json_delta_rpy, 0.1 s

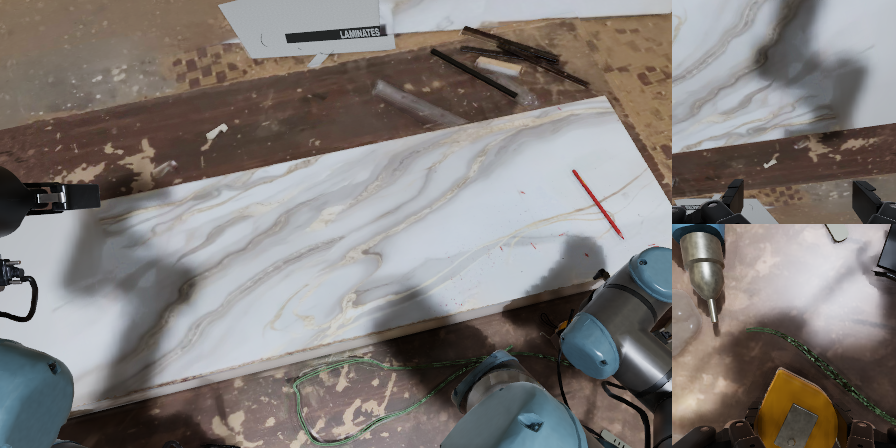R 228 -421 24, -7 -3 -100, -34 94 0, 61. L 377 360 422, 49 -2 -87, 2 100 0, 88. Camera 76 25 934, 42 -1 -91, -7 -100 -2

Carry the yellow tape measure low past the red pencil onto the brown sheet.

{"right": {"grip": 0.25}}
